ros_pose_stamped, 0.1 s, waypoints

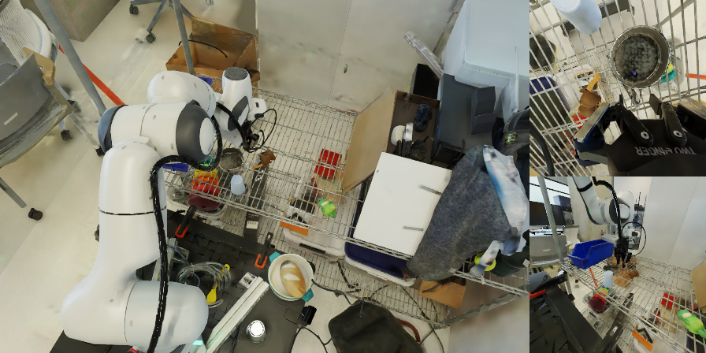R 657 119 0, -2 -1 -100, 22 98 -2, 53. Camera -24 -260 1096, 47 20 -86, 40 -92 0
pose: {position: {x: 0.6572, y: 0.1192, z: -0.0005}, orientation: {x: -0.110, y: -0.994, z: 0.008, w: 0.009}}
gripper: {position: 0.0531}

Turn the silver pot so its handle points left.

pose: {position: {x: 0.6651, y: 0.1203, z: -0.0108}, orientation: {x: -0.119, y: -0.993, z: 0.000, w: 0.002}}
gripper: {position: 0.0538}
